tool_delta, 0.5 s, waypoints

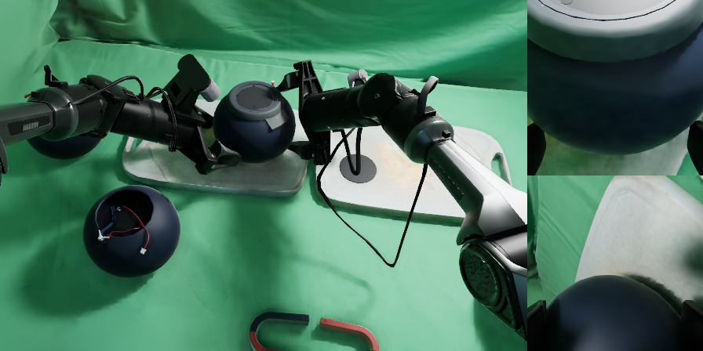R 40 531 526, -56 65 52, 22 72 -66, 86. L -72 534 480, 65 68 34, 49 -3 -87, 91. Camera 615, 0 80 60, 100 0 0

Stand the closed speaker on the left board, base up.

R472508517500495498499 L498508508497502503499
